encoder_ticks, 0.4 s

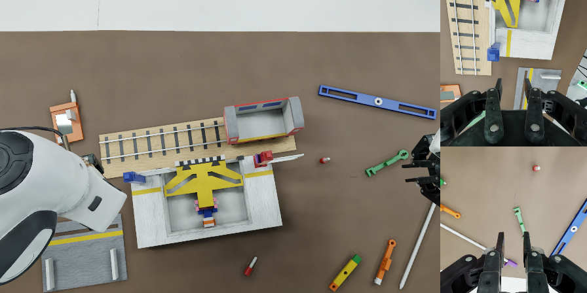R joints 84 -39 -65 -116 -34 96 -68, 494 -384 259, 0 0 -100, 99 14 0, 23. L joints -86 -19 55 -117 14 100 43, 449 242 236, -10 3 -99, -97 -24 9, 38. Camera 454 15 873, 15 -1 -99, 0 -100 1
3001,1607,1312,727,1664,3141,1270,23,1069,1827,2674,719,2206,3181,2540,38

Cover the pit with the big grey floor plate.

3001,1607,1312,727,1664,3141,1270,23,1130,1525,2651,544,2352,3101,2930,38
